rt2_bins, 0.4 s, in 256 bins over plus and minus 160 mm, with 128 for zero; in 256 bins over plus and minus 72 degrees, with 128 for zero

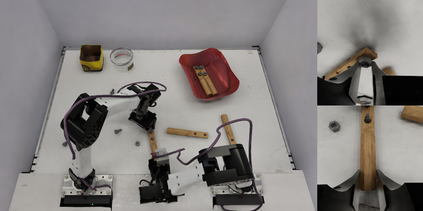R 90 21 21, 88 19 -43, 20 -98 -1, 27. L 241 52 37, 1 -3 -100, 82 -57 2, 20. Camera -164 18 978, 49 0 -87, -1 -100 0

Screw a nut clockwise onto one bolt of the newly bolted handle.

0 128 128 128 128 128 128 255 129 129 128 127 128 54 255
